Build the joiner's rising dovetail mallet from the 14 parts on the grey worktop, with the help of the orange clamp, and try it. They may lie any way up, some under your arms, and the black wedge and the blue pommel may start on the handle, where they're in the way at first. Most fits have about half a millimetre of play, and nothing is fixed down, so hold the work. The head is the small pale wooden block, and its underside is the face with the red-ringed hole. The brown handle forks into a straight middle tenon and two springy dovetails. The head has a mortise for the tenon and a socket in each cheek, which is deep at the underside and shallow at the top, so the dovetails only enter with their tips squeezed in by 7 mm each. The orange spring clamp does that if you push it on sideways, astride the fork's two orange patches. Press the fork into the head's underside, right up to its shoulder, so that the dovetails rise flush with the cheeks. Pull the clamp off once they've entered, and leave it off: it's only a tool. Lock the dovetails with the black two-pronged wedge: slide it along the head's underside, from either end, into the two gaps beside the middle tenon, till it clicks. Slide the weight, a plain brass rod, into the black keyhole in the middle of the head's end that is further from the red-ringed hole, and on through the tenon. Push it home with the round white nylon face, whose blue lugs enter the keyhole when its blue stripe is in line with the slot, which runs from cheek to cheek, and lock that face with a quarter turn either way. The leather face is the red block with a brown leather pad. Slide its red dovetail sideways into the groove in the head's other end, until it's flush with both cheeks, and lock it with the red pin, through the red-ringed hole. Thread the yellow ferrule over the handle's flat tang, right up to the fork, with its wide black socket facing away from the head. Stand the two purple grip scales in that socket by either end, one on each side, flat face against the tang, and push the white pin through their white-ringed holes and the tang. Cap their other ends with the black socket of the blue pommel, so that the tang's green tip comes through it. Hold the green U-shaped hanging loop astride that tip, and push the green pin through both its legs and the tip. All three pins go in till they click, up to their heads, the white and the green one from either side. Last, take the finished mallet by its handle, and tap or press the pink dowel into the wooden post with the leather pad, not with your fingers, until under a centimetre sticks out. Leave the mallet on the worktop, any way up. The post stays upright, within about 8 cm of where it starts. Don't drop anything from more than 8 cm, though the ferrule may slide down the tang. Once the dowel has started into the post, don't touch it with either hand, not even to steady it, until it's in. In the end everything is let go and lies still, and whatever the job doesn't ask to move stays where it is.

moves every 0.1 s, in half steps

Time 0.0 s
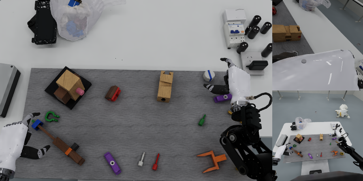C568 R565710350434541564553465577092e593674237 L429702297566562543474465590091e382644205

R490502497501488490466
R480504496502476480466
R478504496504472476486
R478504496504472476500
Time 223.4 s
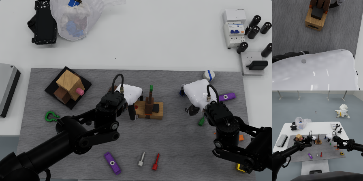C568 R542722329455589504479485597045e598647257 L501727324546585475524515596052e433660266

R522488518509488465500 L496502500
R522492516507488465500 L496502500
R520492518507490465500 L496502500
R522494522507492463500 L496502500
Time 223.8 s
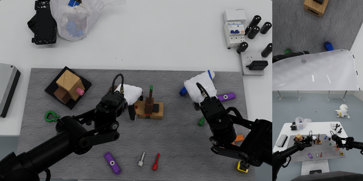C568 R548720333479598506468487594045e595644261 L501727324546585475524515596052e433660266

R518494522507490463500 L496502500
R518494522507492463500e475506516 L496502500
R518496524507492463500e473512515 L496502500
R516500525505494465500 L496502500
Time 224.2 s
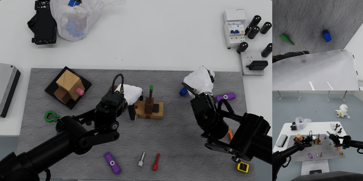C568 R552718337503599510461492592045e591644264 L501727324546585475524515596052e433660266

R517500527507494463500 L496502500
R517500529509494463500 L496502500
R515504527509496463500 L496502500
R514504525511498465500e461534508 L496502500
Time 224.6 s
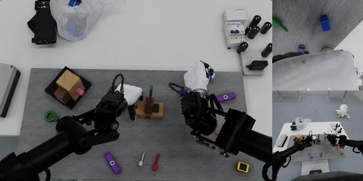C568 R557718344532593517457498590045e582646268 L501727324546585475524515596052e433660266

R503504514508498479500e480534498 L496502500
R505512508507500485500 L496502500
R507508513508500479500 L496502500
R507508513508500479500 L496502500
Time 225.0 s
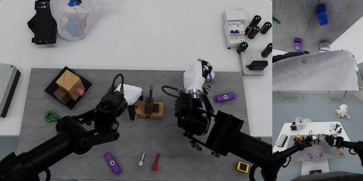C568 R559718347545586522457499590045e578651268 L501727324546585475524515596052e433660266

R501508506505500489500 L496502500
R502506504505502489500 L496502500
R503504508507500485500 L496502500
R503510508507500485500 L496502500
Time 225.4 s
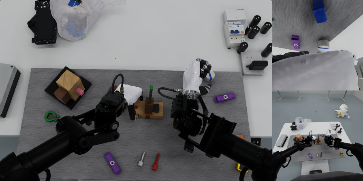C568 R561719349553580526457499590045e574656267 L501727324546585475524515596052e433660266

R503508510509500485500 L496502500
R500508504505500491500 L496502500
R498506498 L496502500
L496502500
